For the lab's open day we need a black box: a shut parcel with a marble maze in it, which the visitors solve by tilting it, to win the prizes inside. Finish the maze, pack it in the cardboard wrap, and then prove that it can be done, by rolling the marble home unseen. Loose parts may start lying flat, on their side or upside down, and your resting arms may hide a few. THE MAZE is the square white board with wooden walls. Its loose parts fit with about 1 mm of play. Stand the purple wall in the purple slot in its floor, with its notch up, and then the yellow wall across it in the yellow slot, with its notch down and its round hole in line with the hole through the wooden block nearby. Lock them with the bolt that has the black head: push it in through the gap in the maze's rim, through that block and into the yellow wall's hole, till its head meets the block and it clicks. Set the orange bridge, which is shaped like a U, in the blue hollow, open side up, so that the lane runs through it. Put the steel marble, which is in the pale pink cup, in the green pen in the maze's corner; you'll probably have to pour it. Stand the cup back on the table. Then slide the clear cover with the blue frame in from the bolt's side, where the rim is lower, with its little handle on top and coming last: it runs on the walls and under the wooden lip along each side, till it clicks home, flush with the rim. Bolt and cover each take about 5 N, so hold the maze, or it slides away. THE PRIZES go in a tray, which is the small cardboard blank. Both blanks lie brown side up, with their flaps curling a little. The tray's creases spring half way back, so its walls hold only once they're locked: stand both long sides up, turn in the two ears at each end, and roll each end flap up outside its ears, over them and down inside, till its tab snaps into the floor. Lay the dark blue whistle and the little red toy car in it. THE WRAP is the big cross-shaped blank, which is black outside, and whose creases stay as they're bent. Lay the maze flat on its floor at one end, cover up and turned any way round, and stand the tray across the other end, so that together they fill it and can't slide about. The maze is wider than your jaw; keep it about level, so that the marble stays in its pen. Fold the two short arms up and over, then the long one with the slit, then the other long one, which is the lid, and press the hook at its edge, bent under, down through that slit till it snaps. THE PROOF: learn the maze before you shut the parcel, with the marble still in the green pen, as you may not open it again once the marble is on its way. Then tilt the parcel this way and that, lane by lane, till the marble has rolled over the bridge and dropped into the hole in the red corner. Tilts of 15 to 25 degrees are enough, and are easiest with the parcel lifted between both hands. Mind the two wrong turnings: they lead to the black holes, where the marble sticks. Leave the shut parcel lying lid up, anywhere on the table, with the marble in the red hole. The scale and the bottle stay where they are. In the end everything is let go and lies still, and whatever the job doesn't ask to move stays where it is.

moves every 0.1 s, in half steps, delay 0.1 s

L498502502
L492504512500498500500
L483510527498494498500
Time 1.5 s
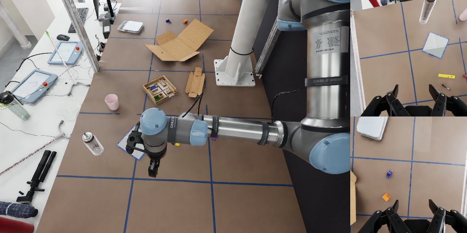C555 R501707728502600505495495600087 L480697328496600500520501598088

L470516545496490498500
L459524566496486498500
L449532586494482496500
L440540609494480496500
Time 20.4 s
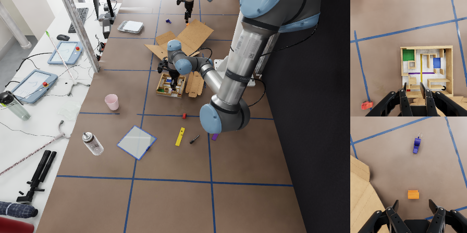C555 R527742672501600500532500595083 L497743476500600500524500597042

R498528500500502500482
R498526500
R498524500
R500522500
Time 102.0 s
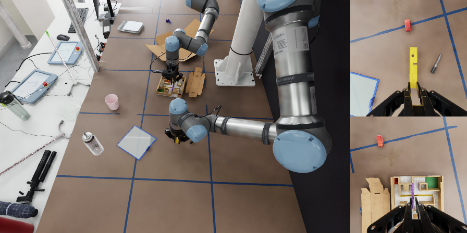C555 R494744486501600499402501522011 L500747379500600500595500469021

R484492489482526495500
R475488487476536491500
R472484489469546487500
R467474487463554481500
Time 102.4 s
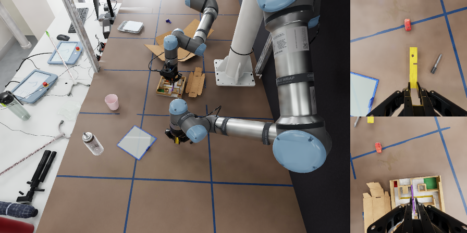C555 R493744484503600493405505531011 L501747379500600500595500469021

R466464489459558478500
R466454493457562472500
R468446499457562468500
R470436507456562464500
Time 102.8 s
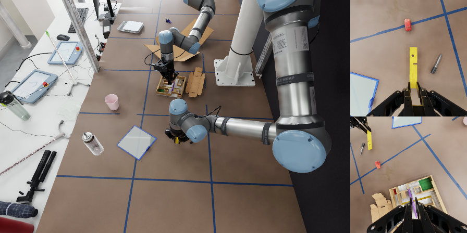C555 R489740482508597476416519550011 L501747379500600500595500469021

R475428515458560460500
R479422525460556456500
R485418535462550454500
R492418544466544453500
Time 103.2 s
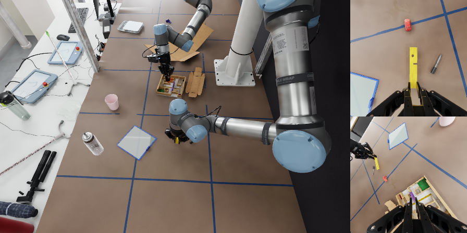C555 R486732483514589456436542564011 L501747379500600500595500469021

R496420552470538453500
R500424556474532457500
R504432558478528461500
R506440554483522465500
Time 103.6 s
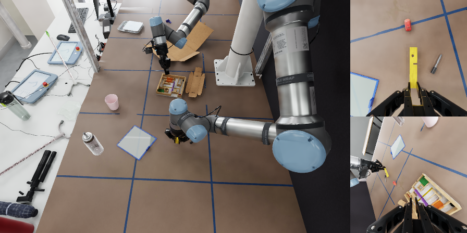C555 R486723488522579442457561567011 L501747379500600500595500469021

R506452548487516473500
R506464538491510478500
R503478526495506486500
R501486516498504492500
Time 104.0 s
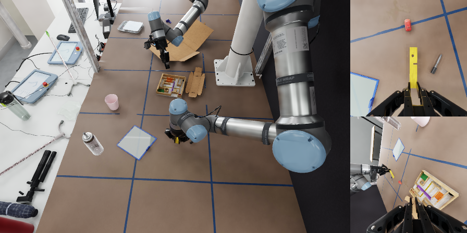C555 R486716494527572436470570565011 L501747379500600500595500469021

R500494510
R498496506
R498498504
R498498504
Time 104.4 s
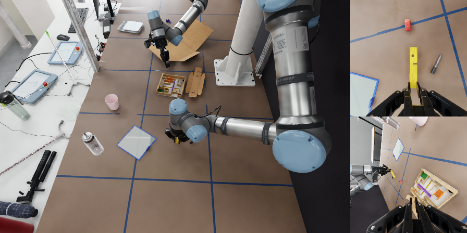C555 R487715495528571435473571565011 L500747379500600500595500469021

R498500504
L489500520502506502490
L459500582512522512490
L423494673525546525490
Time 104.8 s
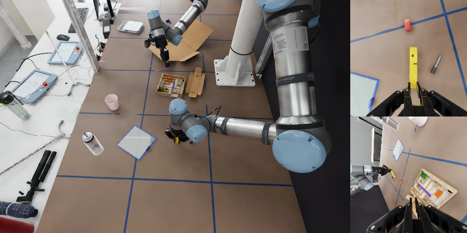C555 R487715495527571435473571565011 L500747380500600501595501468021

L389482781540572540490
L406482748536564537490
L432484691527548527490
L432466745536556537490
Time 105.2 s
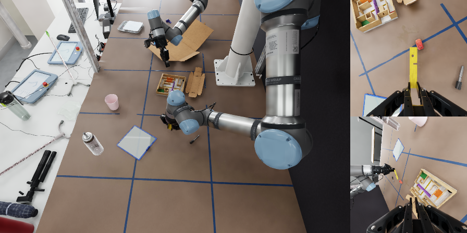C555 R487715496527571435473571565011 L489746404489598514584517449021

L433438819548570548490
L445442778542560542490
L463452716533546533490
L472430747538550539490
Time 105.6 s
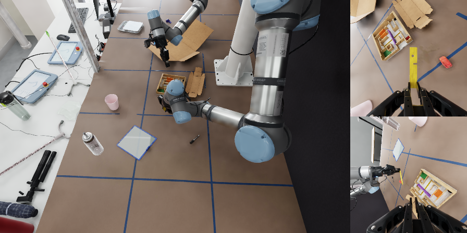C555 R486715496527571435473571565011 L481741435479592534565539435021

L483408779546554544490
L488418735538546537490
L498408738542546538490
L504420688533536531490
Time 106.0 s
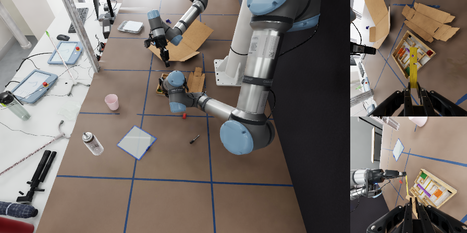C555 R486715496527571435473571565012 L478732464474581553544558432021

L505442634525524523490
L505462584515516513490
L506480546508508508490
L503492524504504504490
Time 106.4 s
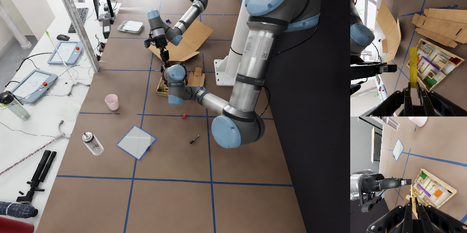C555 R486715496527571435473571565012 L479724482473572564529570434021

L502498512
L502500506
L502502504
hold
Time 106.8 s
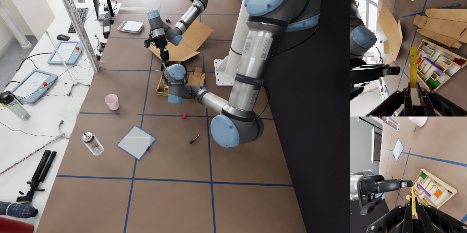C555 R486715496527571435473571565012 L479723484473570566527571435021

hold
hold
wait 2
R502506494500500500510
R506512488500500500510
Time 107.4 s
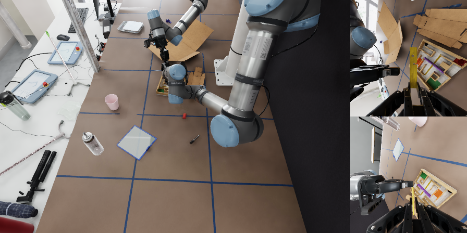C555 R486715496527571435473571565012 L479723485473570566527571435021

R507516484502500502510
R509518482502500502510
R507518482502500502505
R507520484
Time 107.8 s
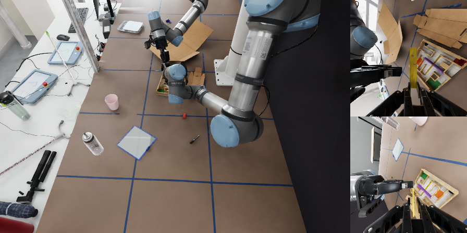C555 R487717494527571435473570566022 L479723485473570566527571435021

R507518486
R505516486
R506514488
R506512488
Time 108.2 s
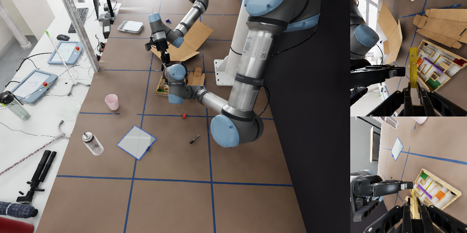C555 R488719492527572436473570566021 L479723485473571566527571435021

R504510492
R504508492
R504508492
R504508492
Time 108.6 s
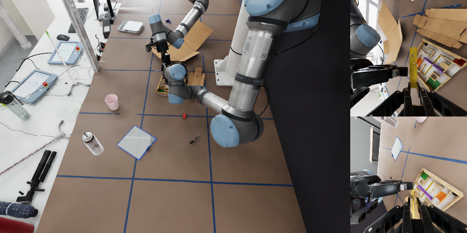C555 R488720491527572436473570566021 L479723484473570566527571435021

R504508492
R504508492
R504506494
R504506494
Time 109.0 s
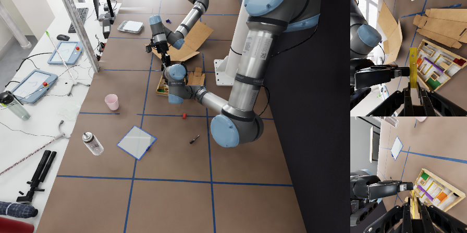C555 R488721490527572436473570566021 L479723484473570566527571435021

R504506494
R504506494
R504506494
R504506494
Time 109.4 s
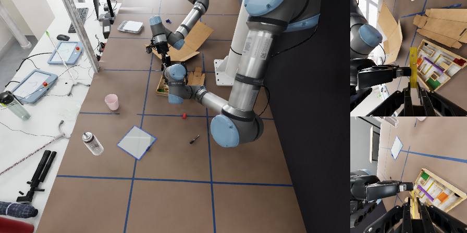C555 R489722490527572436472570566021 L479723484473570566527571435021

R504506494
R504506494
R504506494
R502504494
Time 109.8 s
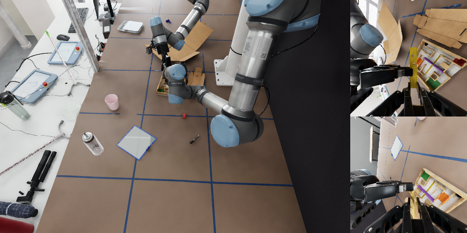C555 R489723489527572436472570566021 L479723484473570566527571435021

R502504496
hold
hold
hold
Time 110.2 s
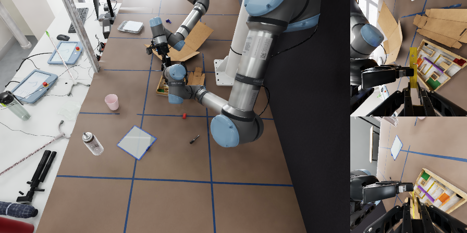C555 R489723489527572436472570566021 L479723484473570566527571435021

hold
R502500500502500500478
R500500500502500500478
R500500500502500500478
hold
